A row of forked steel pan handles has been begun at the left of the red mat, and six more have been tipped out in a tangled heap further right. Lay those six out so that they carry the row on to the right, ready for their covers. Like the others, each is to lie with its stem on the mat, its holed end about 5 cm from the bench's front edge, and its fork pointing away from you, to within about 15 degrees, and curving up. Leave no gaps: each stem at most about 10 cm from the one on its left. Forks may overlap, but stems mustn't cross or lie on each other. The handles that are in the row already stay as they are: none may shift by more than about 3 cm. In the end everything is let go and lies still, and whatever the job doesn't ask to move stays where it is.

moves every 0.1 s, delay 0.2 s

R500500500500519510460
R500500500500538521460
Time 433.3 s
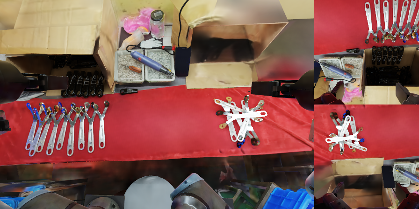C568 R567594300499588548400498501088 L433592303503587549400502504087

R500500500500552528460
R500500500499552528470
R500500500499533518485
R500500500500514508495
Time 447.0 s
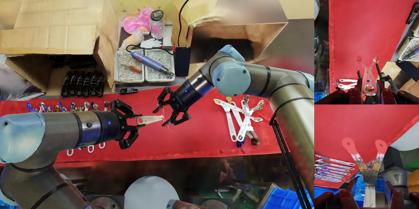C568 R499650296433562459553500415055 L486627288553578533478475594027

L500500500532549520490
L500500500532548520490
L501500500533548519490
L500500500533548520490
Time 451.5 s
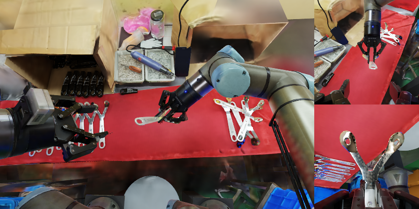C568 R498650295433562459553501415019 L462596279553578532553500415070

L492490498
hold
hold
hold
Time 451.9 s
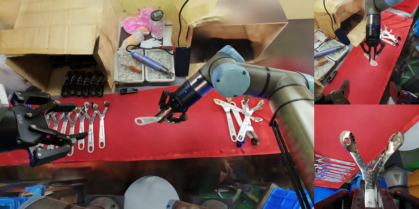C568 R498650295433562459553501415019 L457590277553578533553500415070

hold
R499503501501499499490
R496511501503494497490
R490523502507487493490
R485534504511479490490
R479542509516474488490
R473547514519471487490
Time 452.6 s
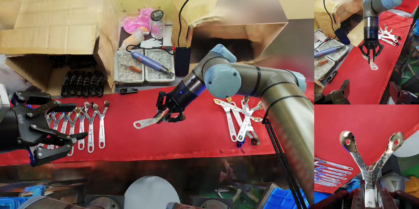C568 R496656296444570456564503423019 L457590277553578533553500415070

R466549518521469486490
R459548521523469486490
R452544522524469487490
R446539521525471489490
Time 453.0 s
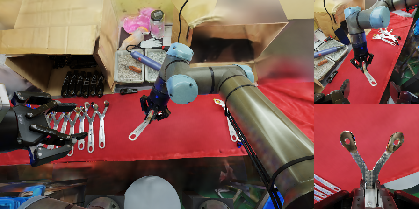C568 R484674302474588461589505454019 L457590277553578533553500415070

R443533518524473491490
R444526513522477493490
R449519509519481495490
R459512505515486496490
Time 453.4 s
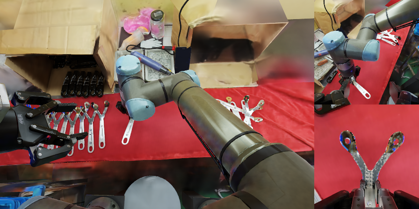C568 R462687309497599488600502492019 L457590277553578533553500415070

R473508503509491498490
R487504501504496499490
R496502501
hold
